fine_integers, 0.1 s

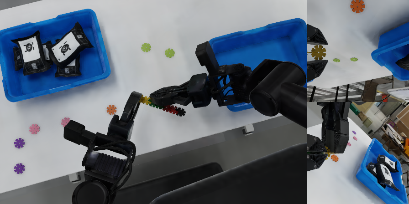R 356 -12 112, 18 86 -47, 68 -46 -57, 2. L 368 42 102, 68 -46 -58, 47 -33 82, 31. Camera 149 49 1008, 21 -6 -97, -26 -97 0
35639,-1231,11231,-20198,-6819,-6481,174,36830,4216,10205,19819,10426,5532,3072

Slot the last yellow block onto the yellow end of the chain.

35648,-1208,11249,-20192,-6818,-6487,1580,36876,4255,10226,19809,10384,5469,1582
